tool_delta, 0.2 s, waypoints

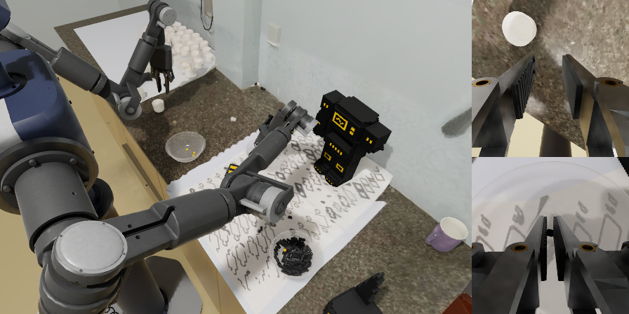R 97 899 849, -18 91 37, 90 0 43, 6. L -300 792 1094, -8 100 -2, 97 7 -24, 26. Camera 933, 0 74 67, 100 0 0

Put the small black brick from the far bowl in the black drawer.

R507500483500500500496 L500500500500500500503
